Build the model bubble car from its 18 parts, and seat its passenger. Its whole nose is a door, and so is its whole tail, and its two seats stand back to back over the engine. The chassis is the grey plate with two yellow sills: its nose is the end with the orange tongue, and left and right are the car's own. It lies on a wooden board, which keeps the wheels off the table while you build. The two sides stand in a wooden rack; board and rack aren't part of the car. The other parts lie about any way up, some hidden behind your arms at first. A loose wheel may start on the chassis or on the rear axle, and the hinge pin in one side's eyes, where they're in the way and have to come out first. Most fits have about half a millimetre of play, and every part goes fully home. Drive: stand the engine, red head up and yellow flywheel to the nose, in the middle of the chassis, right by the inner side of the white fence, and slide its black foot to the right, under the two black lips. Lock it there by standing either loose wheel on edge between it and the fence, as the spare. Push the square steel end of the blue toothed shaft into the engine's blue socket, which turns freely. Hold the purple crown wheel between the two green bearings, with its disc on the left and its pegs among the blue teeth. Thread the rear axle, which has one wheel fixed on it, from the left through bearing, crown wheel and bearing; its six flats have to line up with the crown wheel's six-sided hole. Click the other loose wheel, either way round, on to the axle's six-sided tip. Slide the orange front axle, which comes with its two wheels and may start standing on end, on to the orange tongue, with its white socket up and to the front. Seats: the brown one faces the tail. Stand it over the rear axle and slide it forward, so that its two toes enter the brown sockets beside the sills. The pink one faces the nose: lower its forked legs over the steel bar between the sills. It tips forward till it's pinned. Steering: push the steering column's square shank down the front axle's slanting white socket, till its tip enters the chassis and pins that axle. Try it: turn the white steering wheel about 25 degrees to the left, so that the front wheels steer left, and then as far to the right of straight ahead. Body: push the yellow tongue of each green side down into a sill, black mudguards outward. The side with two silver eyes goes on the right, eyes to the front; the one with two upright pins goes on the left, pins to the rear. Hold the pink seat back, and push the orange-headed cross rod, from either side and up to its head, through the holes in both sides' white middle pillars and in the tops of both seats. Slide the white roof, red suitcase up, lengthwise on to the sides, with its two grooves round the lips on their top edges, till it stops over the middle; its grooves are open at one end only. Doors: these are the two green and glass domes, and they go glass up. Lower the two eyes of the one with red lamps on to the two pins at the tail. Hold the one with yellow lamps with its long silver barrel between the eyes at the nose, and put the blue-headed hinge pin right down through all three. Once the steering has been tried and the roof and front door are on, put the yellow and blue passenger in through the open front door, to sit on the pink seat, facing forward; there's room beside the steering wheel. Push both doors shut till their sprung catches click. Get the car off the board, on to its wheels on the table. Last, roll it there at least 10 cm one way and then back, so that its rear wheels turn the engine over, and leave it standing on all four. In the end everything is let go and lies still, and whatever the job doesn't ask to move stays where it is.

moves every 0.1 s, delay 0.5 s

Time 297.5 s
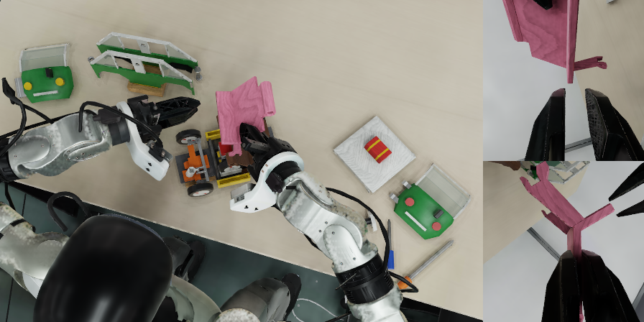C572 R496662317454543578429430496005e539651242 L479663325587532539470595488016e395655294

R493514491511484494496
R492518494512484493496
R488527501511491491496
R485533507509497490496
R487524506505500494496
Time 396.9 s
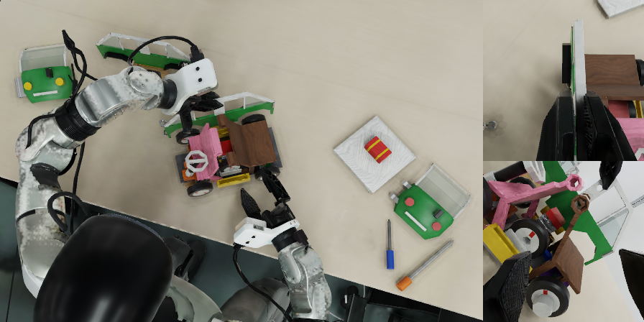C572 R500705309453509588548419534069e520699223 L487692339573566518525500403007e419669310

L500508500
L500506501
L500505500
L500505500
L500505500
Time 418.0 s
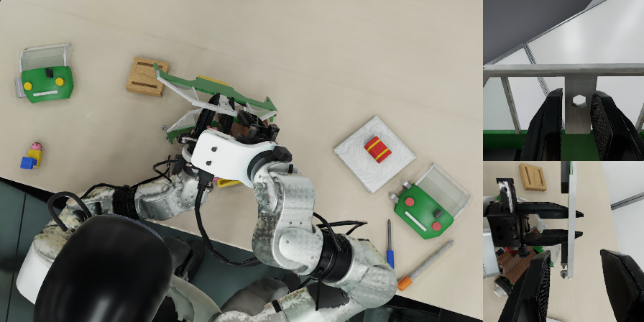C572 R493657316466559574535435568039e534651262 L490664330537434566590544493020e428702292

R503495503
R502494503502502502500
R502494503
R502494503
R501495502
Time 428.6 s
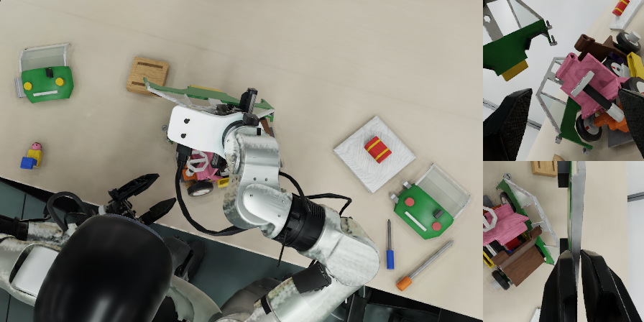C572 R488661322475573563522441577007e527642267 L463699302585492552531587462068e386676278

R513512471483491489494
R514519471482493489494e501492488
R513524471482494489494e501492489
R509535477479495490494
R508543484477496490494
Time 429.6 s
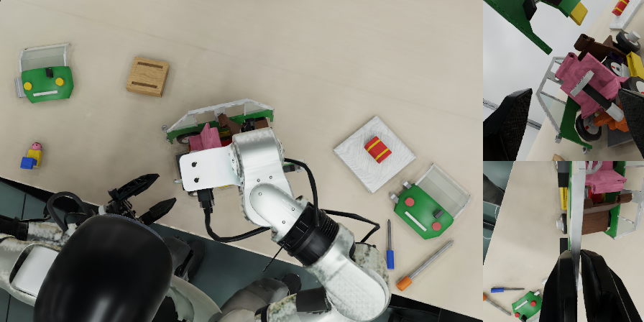C572 R496669301494598517481482597007e527633259 L463699302585492552531587462068e386676278

R495518509497502501494
R496514508498502502494
R498508505499502502494
R499506505e494496502
R499506505e492495502
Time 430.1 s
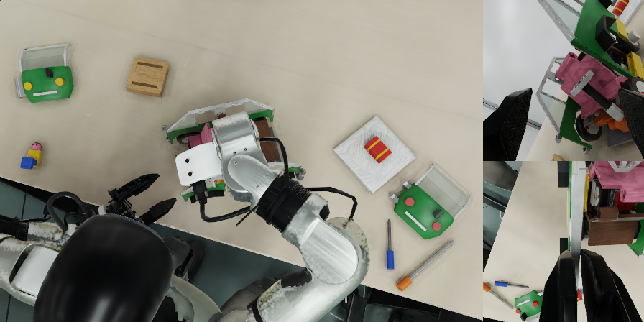C572 R495682305504600503476498597007e522634268 L463699302585492552531587462068e386676278

R498507504497502501494
R499508504497502501494
R499506505498502501494
R499506505499502501494
R499504503
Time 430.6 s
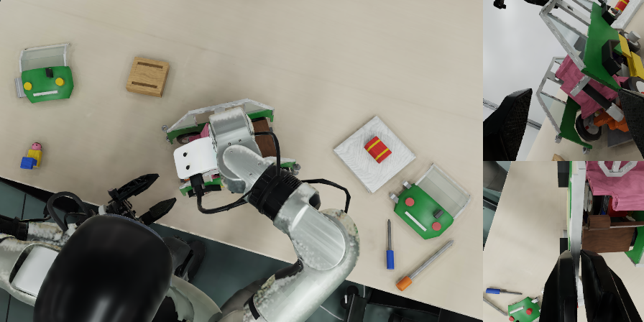C572 R494687308504600503476498597007e519635271 L463699302585492552531587462068e386676278

R500503501
R501502500
R501502499
R501501499
R501501499
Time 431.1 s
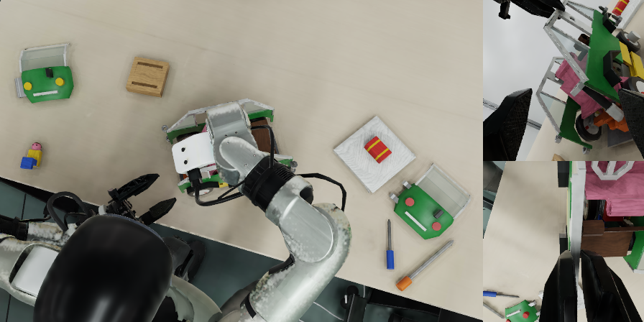C572 R492689311504600502476499597007e517635273 L463699302585492552531587462068e386676278

hold
hold
hold
hold
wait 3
R499500500
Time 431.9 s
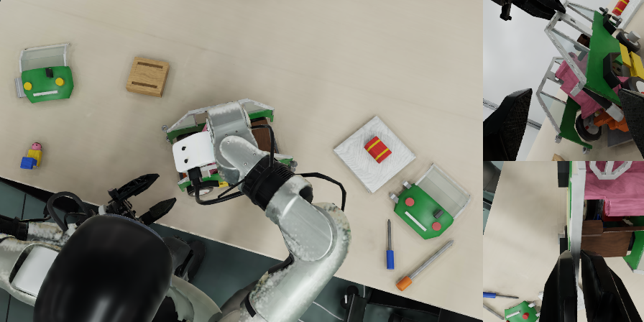C572 R493689311504600502477499597007e517636273 L463699302585492552531587462068e386676278

R498500499499500500494
R498499499
R498500499
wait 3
R498500502
R497501505
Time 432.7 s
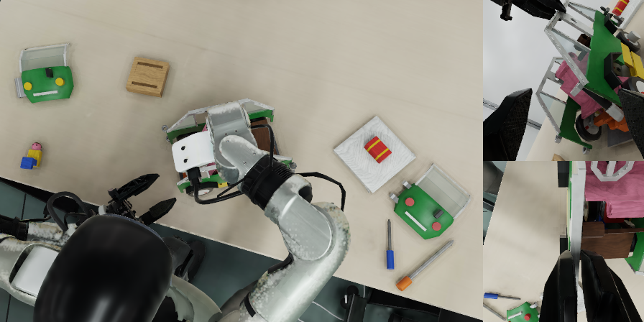C572 R492690311503600501478500597007e516636273 L463699302585492552531587462068e386676278

R497501506
R498501507
R499503504
R500504503
R501503502e497496500
R501502501e496496499
hold
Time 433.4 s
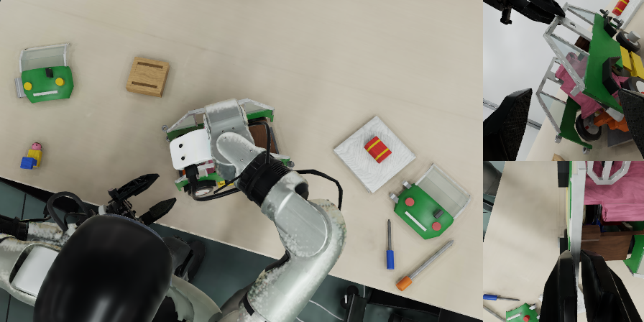C572 R491690312503600500478500598007e515636274 L463699302585492552531587462068e386676278

hold
hold
hold
hold
R500502501
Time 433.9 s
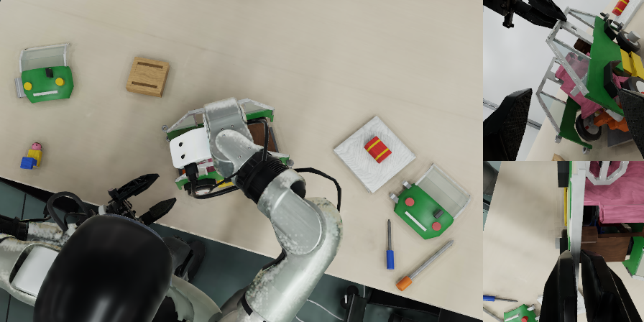C572 R491691313504600500478500598007e514636275 L463699302585492552531587462068e386676278

R500504501
R500507501
R500508500
R501506500
R500504500
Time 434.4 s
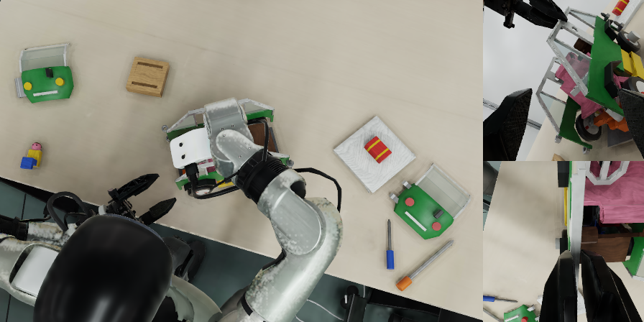C572 R491691313504600500478500597007e514636275 L463699302585492552531587462068e386676278

R500503500
R500502500
hold
hold
hold
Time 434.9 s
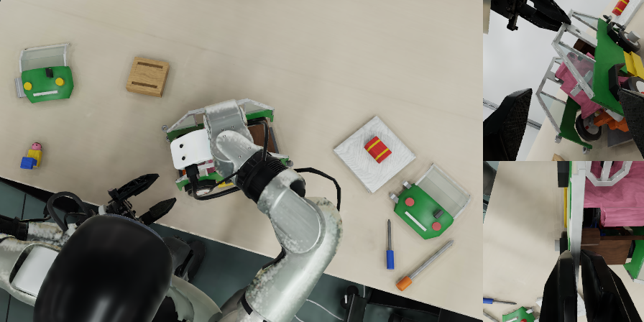C572 R491693313503600500477500597007e514636275 L463699302585492552531587462068e386676278

hold
hold
hold
R500503500
R500505500
R501506500
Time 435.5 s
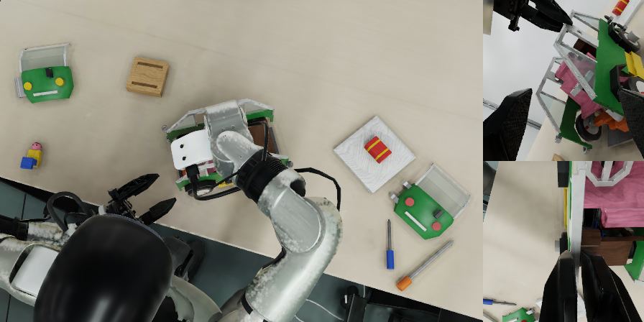C572 R491694313503600500478500597007e514637275 L463699302585492552531587462068e386676278

R501506500
R501506500
R501506500501499500494
R501504500
R501503500
R501502501
R501502501
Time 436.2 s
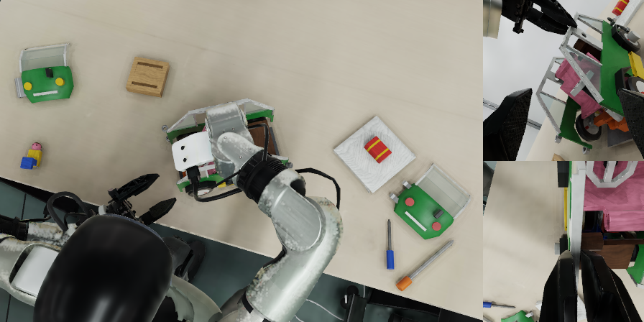C572 R491696313503600500478500597007e515637276 L463699302585492552531587462068e386676278

R501502500
R501502500
R501502501
R501502500
R501502500
R501502500
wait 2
R501502500
R501502500500500500514
R501502500500501500507
R501501498
R500498500
R499498500
R499498500
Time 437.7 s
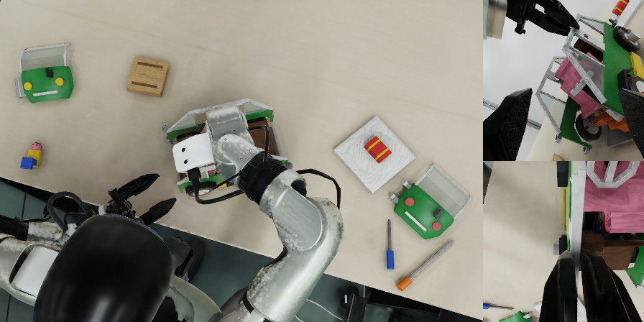C572 R491697313503600502477499597008e515638276 L463699302585492552531587462068e386676278

R499498500
hold
hold
hold
hold
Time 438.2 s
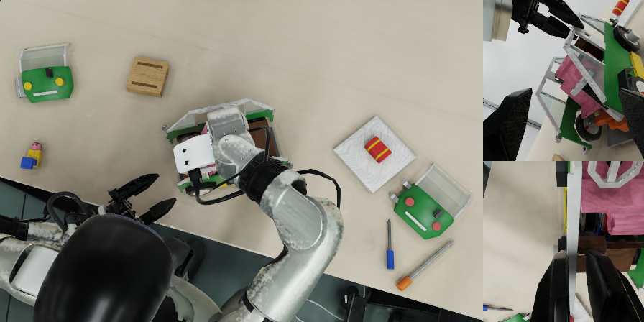C572 R492698313503600501477499597014e515638276 L463699302585492552531587462068e386676278

R500489500
R499478500
R501470500
R503468499
R510469501500497503500
R516469504500495504500
R509480510502490509500
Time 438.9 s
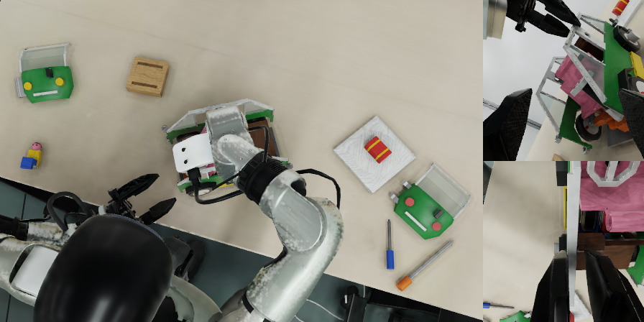C572 R492695313504600502477499597014e515637275 L463699302585492552531587462068e386676278

R499491514504487513500
R494499514506486517507e509509500
R495499513507487518507e509509499
R497501510507490520510
R500503509507491520507
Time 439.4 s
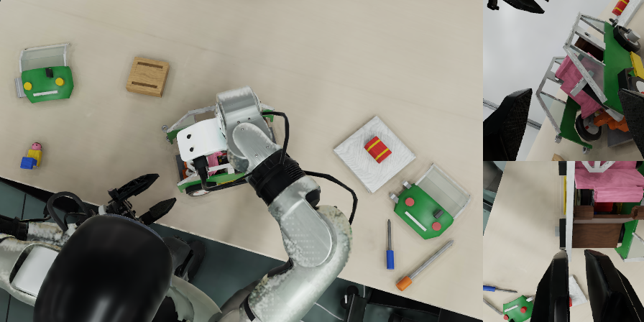C572 R495681313499600502474498597014e517634271 L463699302585492552531587462068e386676278

R505503507509494521510
R507501507511495521507
R516504504513499520512
R521506503514501520509
R528509498513503515513
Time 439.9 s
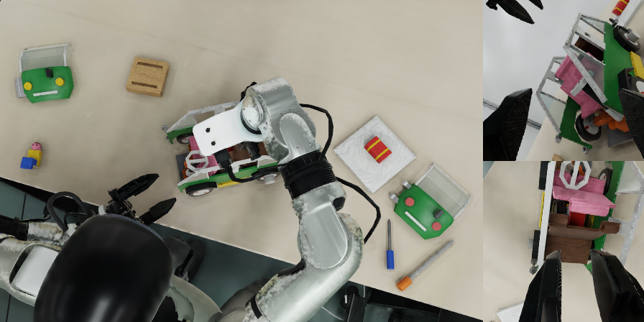C572 R494681319473596507461482590024e522638270 L463699302585492552531587462068e386676278

R529509496512504510509
R532510494512505506505
R520508496508503503500
R519509494506502500506
R524512491506503497506
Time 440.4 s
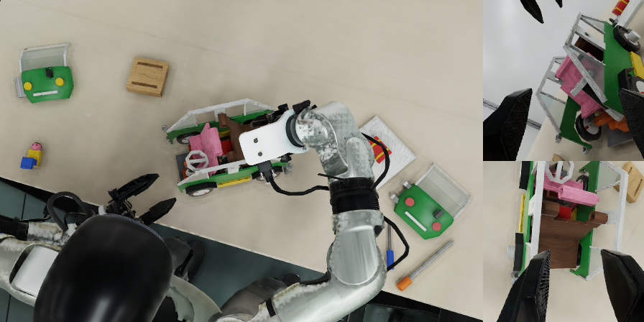C572 R502685320446582522470458585042e531647265 L463699302585492552531587462068e386676278

R533517487507505496500
R523513490505503497500
R522514488503503495500
R525517485503504493500
R531521481503504491500
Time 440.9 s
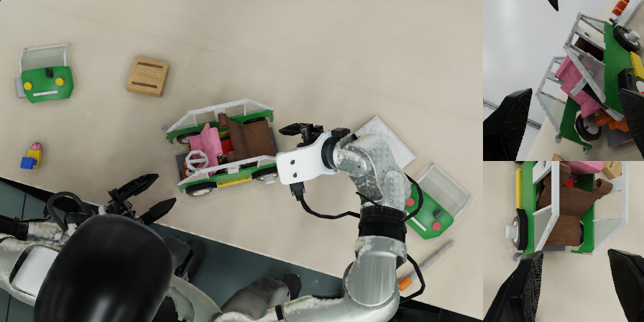C572 R514689318443574536479445581052e536652257 L463699302585492552531587462068e386676278

R519516486502501494500
R519516484502501493506e503505486
R524518480502502490506
R525516480503502489500
R523515480503500487500
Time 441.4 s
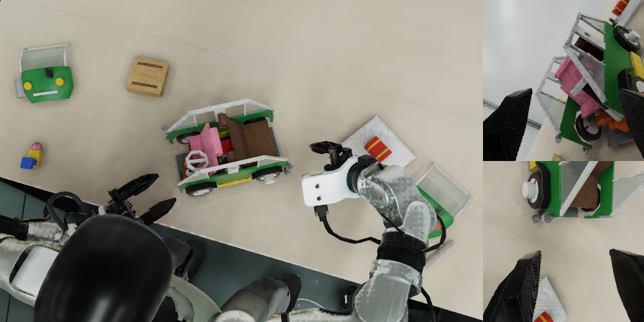C572 R528695313453575546480440578054e539653250 L463699302585492552531587462068e386676278

R524519476501501486500
R522518477500501487500
R521519476499500486500
R522519473498500484500
R520517474498500485500
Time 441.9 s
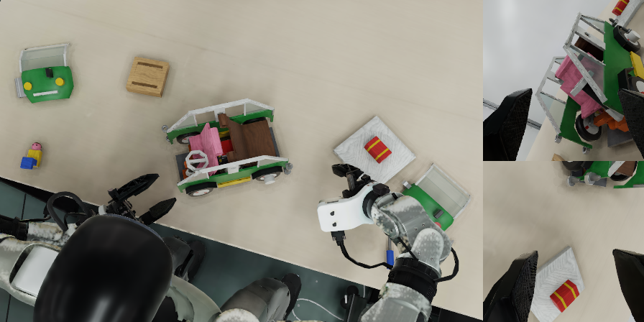C572 R539702305467579551475440576059e540654243 L463699302585492552531587462068e386676278

R519517472497500485500
R520519469495499484500
R517517472495500486500
R515516471494499485500
R516516466492499483500
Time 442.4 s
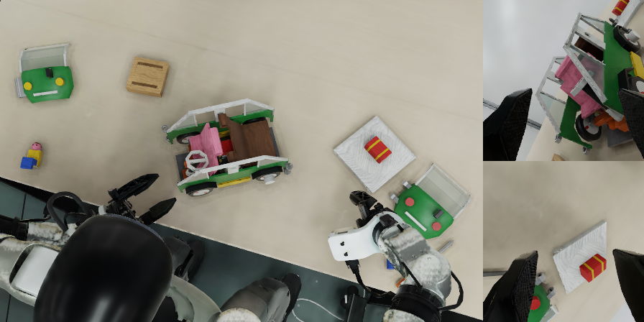C572 R549709295486584552463447576059e539652235 L463699302585492552531587462068e386676278

R512513472493499487500
R510511471492498487500
R511511467490498486500
R509509471491499488500
R506508474491499490500
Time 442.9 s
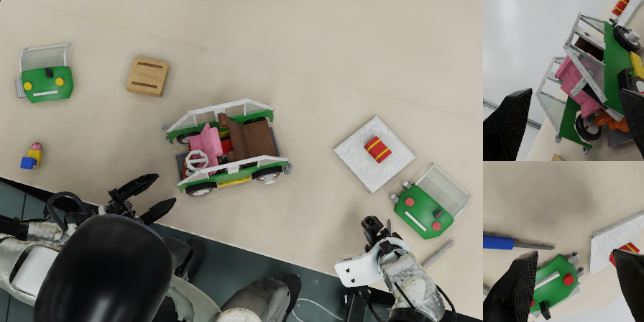C572 R557714284506587548451460578059e537649229 L463699302585492552531587462068e386676278

R506506473490499490500
R506506472489499490500
R503506479491499493500
R502504481492499495500
R502503481492500495500
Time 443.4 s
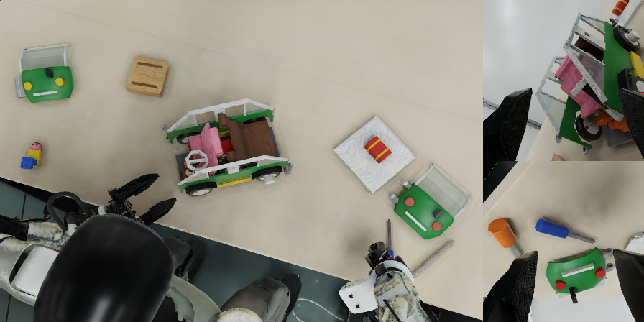C572 R562717273524588540443480579059e535646224 L463699302585492552531587462068e386676278

R502503481492500496500
R501503483492500497500
R501503483492500497500
R500503483492499497500
R500503484493499496500
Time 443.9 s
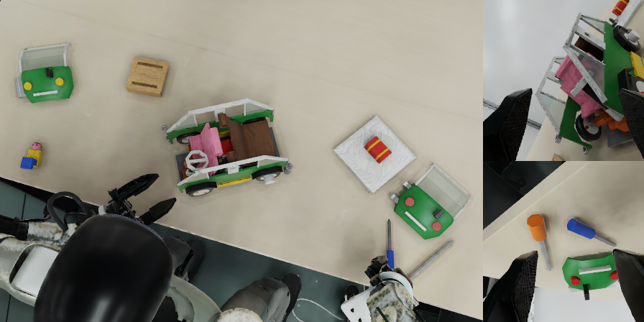C572 R565717266534588532440495580059e533645222 L463700302585492552531587462068e386676278

R500503486495500498500
R499503490496500499500
R499504491497501500500
R499504491497500500500
R499504491497500501500
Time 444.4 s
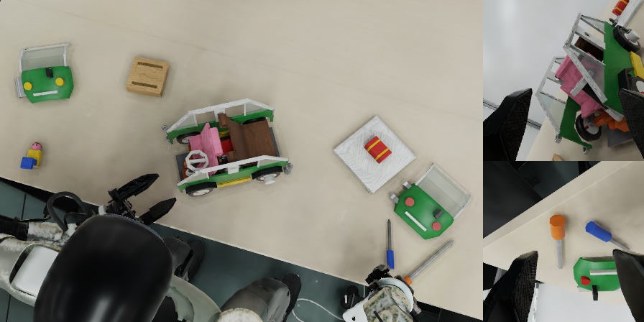C572 R566717263539588526439503579059e532644221 L463700302585492552531587462068e386676278

R499505491497500501500
R499504493
R500502496
R500501498
hold
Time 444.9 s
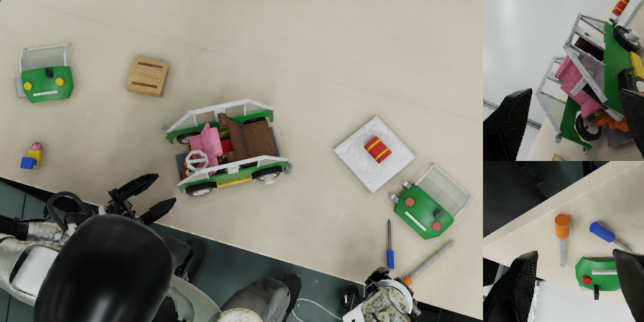C572 R566717261541588525439506579059e532644221 L463700302585492552531587462068e386676278

hold
hold
hold
R504506501502500498478
R508512502504500497478
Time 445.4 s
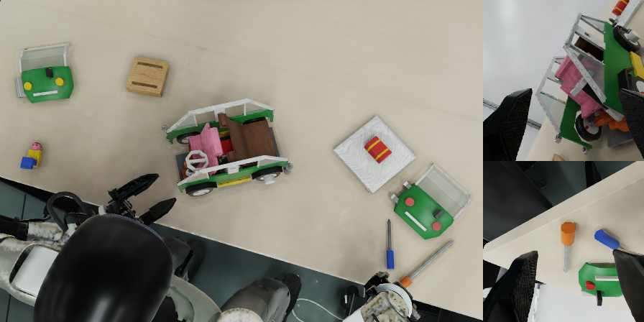C572 R565718260540589523439507579059e532644221 L463700302585492552531587462068e386676278

R508513503507500494481
R508509502509499492491
R506507503511499492500
R504507505511498492500
R506509506510499492500
R508510506509499493500
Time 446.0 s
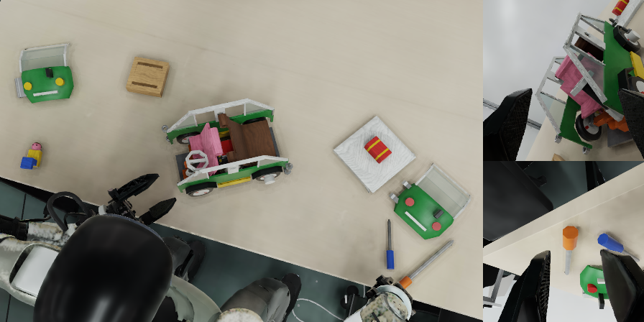C572 R567721260543587526439506579035e533645222 L463700302585492552531587462068e386676278

R507506504506500495500
R508504502503501497500
R506506503
R506509502
R505506499
